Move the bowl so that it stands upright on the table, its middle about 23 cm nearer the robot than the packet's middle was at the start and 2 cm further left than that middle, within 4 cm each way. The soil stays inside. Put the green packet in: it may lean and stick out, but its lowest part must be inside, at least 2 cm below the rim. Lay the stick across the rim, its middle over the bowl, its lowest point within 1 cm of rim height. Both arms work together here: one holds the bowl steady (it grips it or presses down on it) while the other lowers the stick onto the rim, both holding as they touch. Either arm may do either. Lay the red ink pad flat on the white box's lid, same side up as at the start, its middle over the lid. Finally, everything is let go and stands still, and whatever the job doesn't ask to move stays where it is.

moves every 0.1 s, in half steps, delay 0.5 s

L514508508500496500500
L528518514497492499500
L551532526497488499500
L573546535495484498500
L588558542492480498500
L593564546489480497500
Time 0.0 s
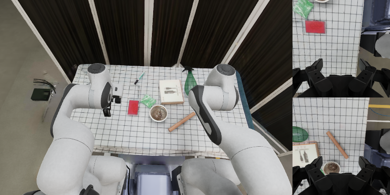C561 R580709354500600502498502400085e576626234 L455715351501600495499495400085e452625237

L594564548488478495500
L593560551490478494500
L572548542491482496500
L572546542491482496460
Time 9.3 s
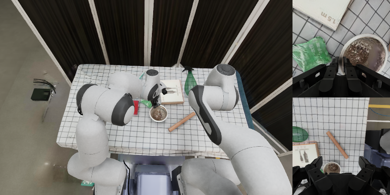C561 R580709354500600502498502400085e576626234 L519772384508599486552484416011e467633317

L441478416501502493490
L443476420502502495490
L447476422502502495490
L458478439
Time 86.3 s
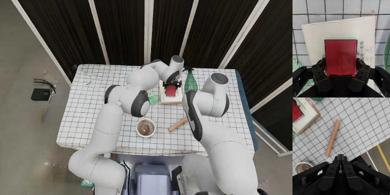C561 R579721351501600500582499442002e561627236 L553776425501600500600499495075e483667340

L502474503
R493508516501502502499 L501446502
R484514529502504503499 L498426497
R473524554503506505499 L480418486497504499500
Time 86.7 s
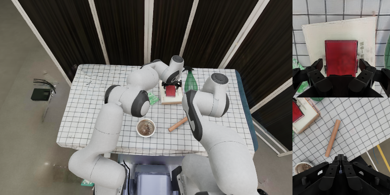C561 R579721351501600500582499442002e561627236 L553777426501600500600499495085e483667340

R462534574504510507499 L465416471494510497500
R456540585504510507499 L452422460490514494500
R452544589503512510499 L434444443487522489500
R451546592503512510499 L422462431482526485500
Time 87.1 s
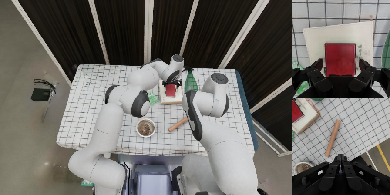C561 R579722351501600500582499443002e561626238 L554773428502600503600498496085e483666340

R451544592503512510499 L416474424483530482500
R462532572504510507499 L434482432487524485500
R461530570504510507499 L438482432488524484500
R462530574506512506499 L441482428487526482500
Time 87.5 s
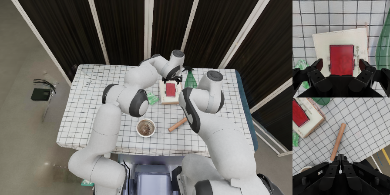C561 R574726361499600502580502440002e563622248 L551764429503600504600498492085e479661338

R458532581507512508499 L437480425488530479500
R466526565506510506499 L445480435490524483500
R466530570504510507499 L440480435490524483460
R466532574505510504499 L438480432490524483460
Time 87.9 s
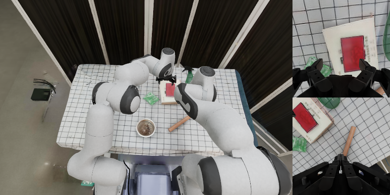C561 R568732372496600503578505437002e567619262 L540762425508600498598491481085e471654337

R462534583505510504499 L435480429491528480460
R469528568505508502499 L447480436493522483460
R470530572505508502499 L443480436493522483460
R470532577505508502499 L441480432492524482460
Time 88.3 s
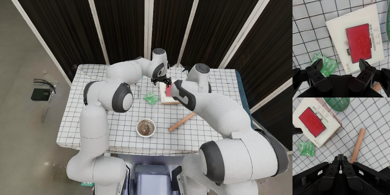C561 R563736382493600506575509434002e569618273 L532762420515599492594484471082e464650335

R465534584505510502499 L436480428491528480476
R469528568505508502499 L446482434491524484491
R467530572505508502499 L443482431491524484500
R463532576506508503499 L443480427488526484500
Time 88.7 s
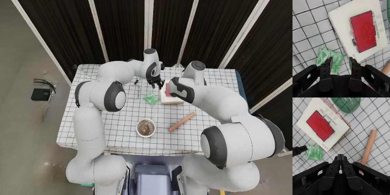C561 R557740391490599508572513431002e573619285 L524761416520597487589476462024e457646333

R458534584508508502499 L438478423487530482500
R460528568505506502499 L449478430489524485499
R456534569505506502499 L448484433491524484499
R453536570505506502499 L449490430490524483499
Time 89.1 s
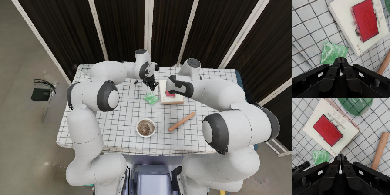C561 R553745401489599510568515429002e576622296 L516761413525595483583469453001e451644331

R448540578508506502499 L444494426489528481499
R458532563507504501499 L457492432488522484499
R451542555506504499499 L474512446490518487499
R445550549506504499499 L495532455492516486499
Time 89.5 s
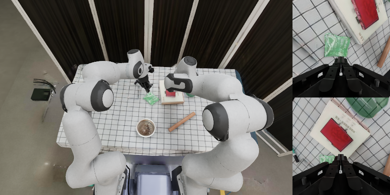C561 R549749411487598512565518426002e578626306 L507760409529593476575463445001e446642330

R435556548506504499499 L508552461492516486499
R446544538505502497499 L511550466493514488499
R447544528505502497499 L511546475494510490499
R453540522507502496499 L513534486498508492499
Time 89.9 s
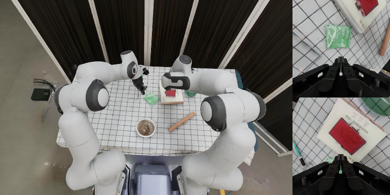C561 R543755419485598514563520425002e579632315 L499762405531590470567457439001e442643329

R454536517507502496499 L514524492499506494499
R458532515506500494499 L513516495500506496499
R461528513506500494499 L511514496500506496499
R469520515506500494499 L509512495500506496499
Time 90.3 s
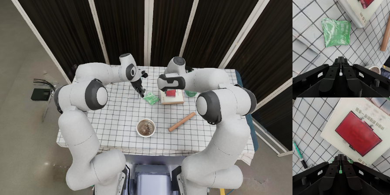C561 R535763423484598514561521424002e577637323 L499768402533588466562453437001e441645331

R474514515507500496499 L505510493500506496499
R478510515507500496499 L504508491500506496499
R480508514507500496499 L504508491501506497499
R479508512507500496499 L504506491501506497499
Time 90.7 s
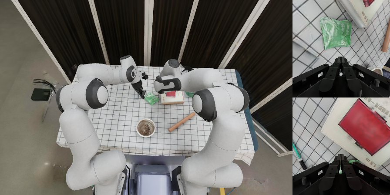C561 R529769424484598514561521423002e575641327 L501771402533588466562452438001e440647333

R478510510507498496499 L504506491501506497499
R478508510507498496499 L501504490501506497499
R484504512506500494499 L501504490501506497499
R488500511506500494499 L501504490501506497499
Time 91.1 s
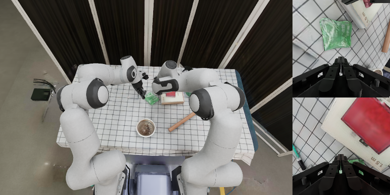C561 R526771424484598514561521423002e573643329 L501771402534588465562452438001e441648334

R491496512506500494499 L501504490501506497499
R493494511507500496499 L501504490501506497499
R493494508507500496499 L501504490
R493496508507500496499 L501504490
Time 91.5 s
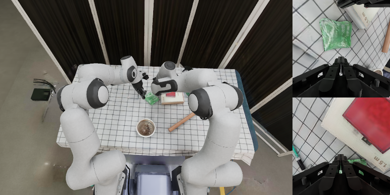C561 R524773424484598514561521423002e573644330 L501771402534588466561452437001e441648334

R493496508507500496499 L500504491
R493496508506500494499 L501502493
R492496507506498494499 L499500494
R491496508506498494499
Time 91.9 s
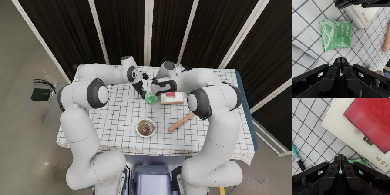C561 R524773424484598514561521423002e572645330 L501772402533588466560452436001e441648334

R491494508507498496499
R491494508507500496499
R492496507507500496499
R492496507507500496499
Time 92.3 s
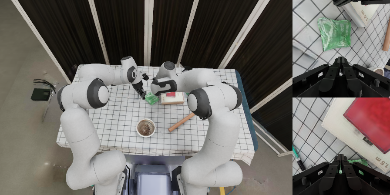C561 R524773424484598514561521423002e572645330 L501772401533588465559452435001e441648334

R492496507507500496499
R492496507506500494499 L502496499
R492496507506500494499 L502496499
R491496505 L502496499
R494494506 L502496499
R495492507 L502496499
R497494506 L502496499
R498494504 L502496499
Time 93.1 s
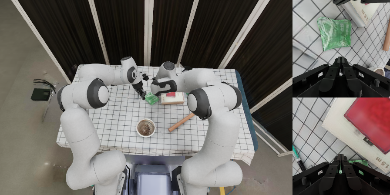C561 R524774425485598515561521423002e572645330 L501773401533588465559452435001e441648334

R499494503 L501496497
R499496503
R499496503
R498496501
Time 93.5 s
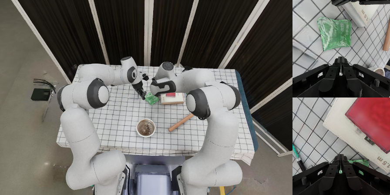C561 R523773425486598516561521424002e571645330 L501773401533588465559452435001e441648334

R498506501 L499508498
R498516501 L499518498
R498530501 L499530498
R497536502 L498538501
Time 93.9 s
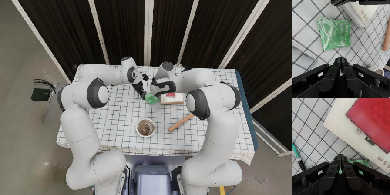C561 R524773425486598516561521424002e571645331 L502773401534587465559451436001e441648334

R497532502 L501536502
R495528503 L503538505
R496522505 L505536504
R495518507 L504536507
R495510507 L504530507
R495510507 L504528507
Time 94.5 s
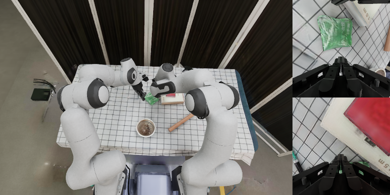C561 R524778425486598516561521424002e570647332 L501775400534588466560452436001e441648334

R497510506 L502528508
R497512506 L503528510
R497514506 L503530510
R497510506 L503526510
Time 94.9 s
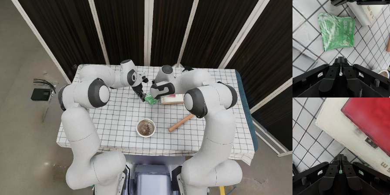C561 R524781424486598516561521424002e570649333 L501778400534587465560451436001e441650336

R495506507 L503522510
R495502507 L503518510
R495498507 L501516511
R497498506 L502514512
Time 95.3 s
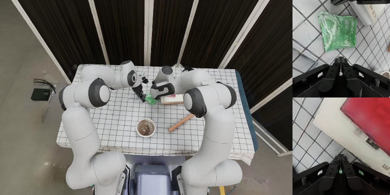C561 R524783424486598516561521424002e569650334 L501780399534587465560451437001e441651336

R497498506 L501512513
R496498505 L501512513
R498498504 L501510513
L501510513
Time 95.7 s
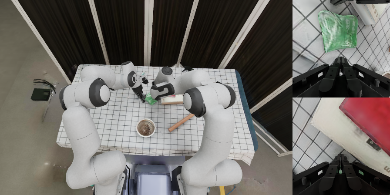C561 R524784425486598516561521424002e569650335 L501781399534587465560451437001e441651337

L501510513
L502510512
L502510512
L501510511
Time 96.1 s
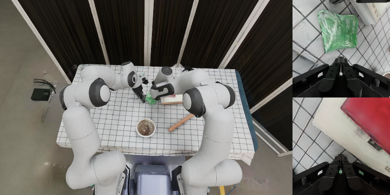C561 R524784425486598517561521424002e569650335 L501782399535587465560451436001e441652337

L499510507
L498506504
L496502500
L495498498
L495496498
L495496498
L495496498
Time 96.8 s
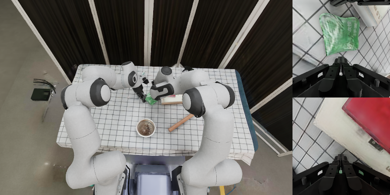C561 R523784425487598517561522424002e569650335 L502783401535587465559451436001e441653338

L494496497
L495496496
L495496496
L495496496
L495496496
R495500496 L499496498
R493500492 L500496500
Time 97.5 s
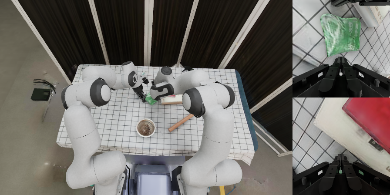C561 R523784425487598517561522424002e569650335 L502783401535587466559451436001e441654339

R489502488 L504496502
R487502485 L505496504
R487502482 L506496503
R488502479 L504498502
R492502477
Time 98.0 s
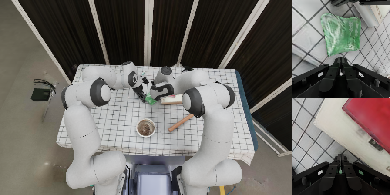C561 R523784425487598517561522424002e568650335 L502784401534587466559452435001e441654339

R493502476
R492502477 L494502501
R486502476 L488500502
R478502473 L478500501
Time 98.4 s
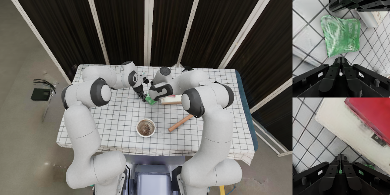C561 R521784425486598517561522424002e567650335 L503783402534588466559452435001e442654339

R473502472 L469500499
R467502470 L465500495
R463502468 L461498492
R461502464 L459496489
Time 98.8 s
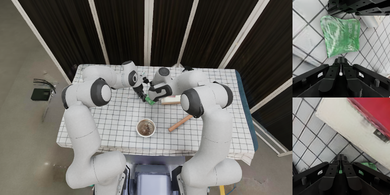C561 R519784424486597518561522424002e566650334 L502783402534588465559452435001e442654339

R459502464 L460494486
R459502464 L462492482
R458502462 L464490481
R458502462 L474488483
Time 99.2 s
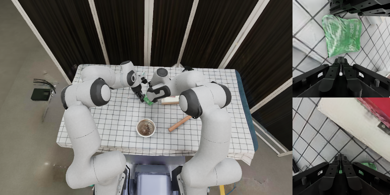C561 R516784423486597519561523424002e564650334 L498784402533587464560451436001e440654338

R457502460 L481488483
R463502463 L489488485
R471502466 L496488489
R477502467 L499490489
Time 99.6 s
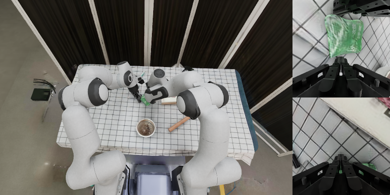C561 R511784422487597519561523424002e562651334 L493784401534587464559450437001e438654338

R478502469 L501490490
R486500476 L496486484
R493498483 L490484478
R503494494 L485480469
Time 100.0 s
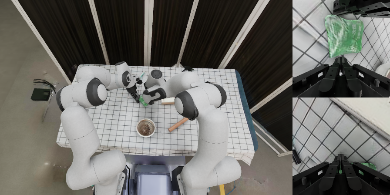C561 R508784421487597519561523424002e560651333 L490784400534587464559450437001e437653337

R513492502 L480476461
R523486496500498504499 L492472457509498504499
R533482488505498509499 L505468456513498507499
R529482486505498509499 L512470461512498505499
R530482472506496510499 L518468462510498506499
R527478462505496509499 L515470466508496507499
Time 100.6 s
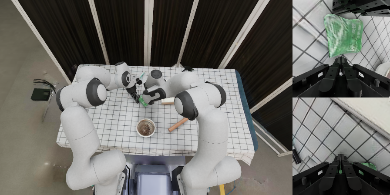C561 R508784421487597519561523424002e560651333 L489784399533587463559450436001e437652336

R524474457505494509499 L515474469509494508499
R524472457504496507499 L514476472508492507499
R523470459504496507499 L514478472507492508499
R524470461506496506499 L512478473507492508499
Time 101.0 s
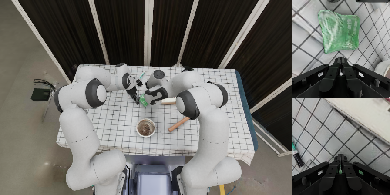C561 R512783423484596523559528424002e562650333 L491782396531589466559454433001e438648334

R524472461506496506499 L510478474507492508499
R524474461505496504499 L509480474507492508499
R520478466502496503499 L505482476506492506499
R516480471 L501484477505492504499
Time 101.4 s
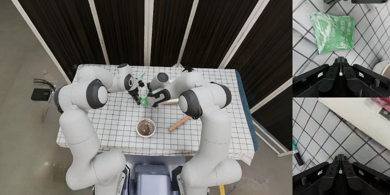C561 R513782421480594526558533425002e565649333 L493781394529590469559457432001e440645332

R513480474 L498486480505492504499
R512482477 L496486481504492502499
R511482478 L496486481504492502499
R511484478 L496486481502492503499
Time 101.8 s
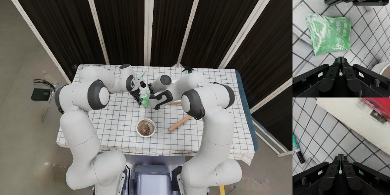C561 R515781419478593529557537427002e567647332 L495780393527592470560460431001e442644331

R511484478 L496486481502492503499
R513484479 L497486483502492503499
R513484479 L497486483502492503499
R513484479 L497486483502492503499
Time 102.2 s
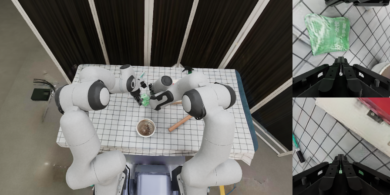C561 R515781418477593530557537427002e567647331 L495780393527592471560460431001e442643330

R513484479 L497486483502494503499
R511484478 L497486483502494503499
R512484480 L497486483504494502499
R508486486 L498488485504494502499
R504490491 L499490487503494501499
R502494492 L499490487
R501496493 L499492487
R501498493 L499492487
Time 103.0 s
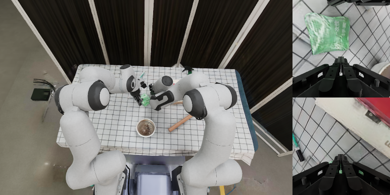C561 R516780417477593529558537428002e568646331 L495779392526592471561461431001e443643330

R502496495 L499492487
R502496495 L500490488
R502496495 L500490488
R502496495 L500490488
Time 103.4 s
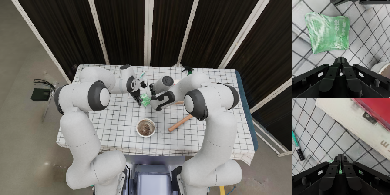C561 R517779416477593529558537428002e569645330 L495779392526592472561462431001e443642329

R502496495 L501492490
R502496495 L501492490
R502496496 L502492492
L503494494
L503494494
L504494495
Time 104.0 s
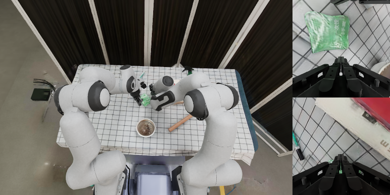C561 R516779416477593529558537428002e569645330 L494779392526593473562462431001e443641328

L502494496
L502494496
R501508497500504500499 L505500497499500498499
R503514494500508500499 L507508501499506498499
